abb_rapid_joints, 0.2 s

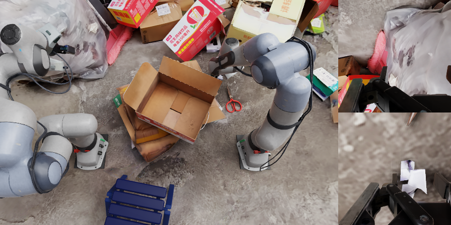R joints 43 18 -20 -139 15 156 -27, 453 -304 30, -1 0 -100, -60 80 0, 60. L joints 4 -62 7 -158 2 126 9, 352 530 407, 49 0 -87, 1 100 1, 87. Camera -302 19 1228, 38 0 -92, 1 -100 0
T_ROB_R: MoveAbsJ [42.9,18.0,-20.3,-139.4,15.2,155.7,-27.2], vmax, fine, tool0;
T_ROB_R: g_MoveTo 60.1;
T_ROB_L: MoveAbsJ [3.9,-62.3,6.6,-158.0,1.8,125.6,8.8], vmax, fine, tool0;
T_ROB_L: g_MoveTo 87.4;

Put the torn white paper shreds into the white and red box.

T_ROB_R: MoveAbsJ [43.3,18.0,-20.5,-139.3,15.4,155.6,-26.3], vmax, fine, tool0;
T_ROB_R: g_MoveTo 60.4;
T_ROB_L: g_MoveTo 88.0;
